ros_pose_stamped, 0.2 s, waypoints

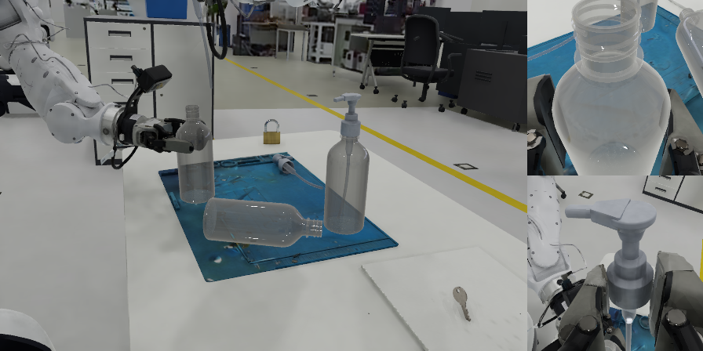R 372 52 373, -27 96 -9, 95 28 15, 29. L 367 77 114, 83 -56 -10, -56 -83 2, 68. Camera 234 -711 355, 29 89 -36, 95 -31 0
right_pose: {position: {x: 0.3717, y: 0.0520, z: 0.3726}, orientation: {x: -0.398, y: -0.620, z: -0.448, w: 0.506}}
right_gripper: {position: 0.0287}
left_pose: {position: {x: 0.3668, y: 0.0774, z: 0.1139}, orientation: {x: 0.711, y: -0.209, z: 0.641, w: 0.202}}
left_gripper: {position: 0.0684}

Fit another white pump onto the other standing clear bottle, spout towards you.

right_pose: {position: {x: 0.3681, y: 0.0653, z: 0.3652}, orientation: {x: -0.435, y: -0.558, z: -0.438, w: 0.554}}
right_gripper: {position: 0.0000}
left_pose: {position: {x: 0.3668, y: 0.0772, z: 0.1140}, orientation: {x: 0.711, y: -0.210, z: 0.640, w: 0.202}}
left_gripper: {position: 0.0281}
